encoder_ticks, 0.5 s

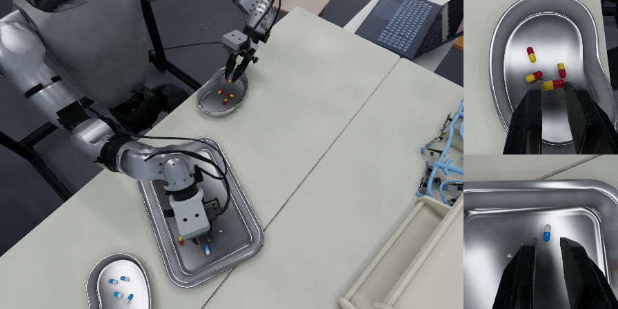R joints -54 -11 2 25 62 48 -70, 411 -152 46, 61 -33 -72, -48 -88 0, 19. L joints -7 81 -20 5 -33 -16 -73, 186 205 49, -2 -70 -71, -100 2 0, 18. Camera 503 -177 563, -28 35 -89, 77 64 1
1433,1922,2071,2328,2754,2590,1257,19,1967,2970,1823,2100,1677,1867,1212,18

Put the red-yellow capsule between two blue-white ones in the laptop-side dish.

1413,1916,2113,2501,2679,2482,1409,19,1938,2876,1779,2189,1759,1817,1219,15
